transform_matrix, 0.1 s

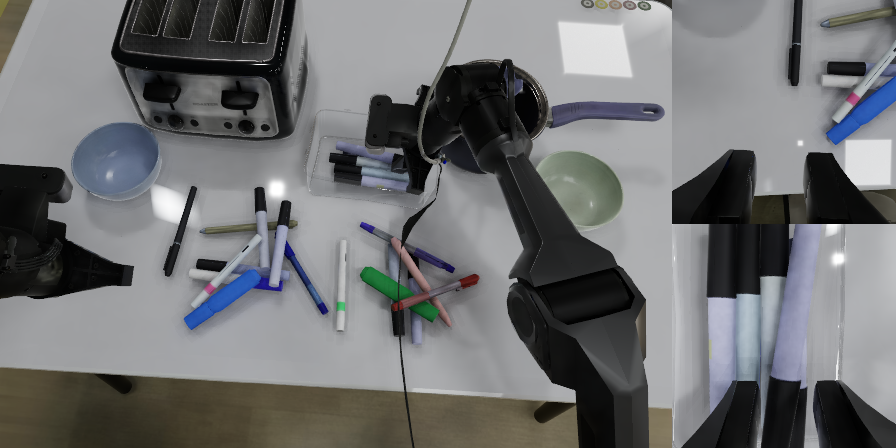R 528 -102 52, 22 24 -95, 98 -10 20, 25. L 285 263 183, 31 -4 -95, -11 -99 0, 22. Camera 111 -14 692, 42 1 -91, 3 -100 0
right matrix: 0.048 0.975 0.215 0.528 0.964 -0.102 0.245 -0.102 0.261 0.196 -0.945 0.052; gripper: 0.025
left matrix: 0.945 -0.107 0.308 0.285 -0.101 -0.994 -0.037 0.263 0.310 0.004 -0.951 0.183; gripper: 0.022

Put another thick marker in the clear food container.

right matrix: 0.042 0.970 0.239 0.531 0.960 -0.105 0.260 -0.095 0.278 0.219 -0.935 0.057; gripper: 0.027
left matrix: 0.945 -0.108 0.308 0.286 -0.101 -0.994 -0.037 0.263 0.310 0.004 -0.951 0.183; gripper: 0.023
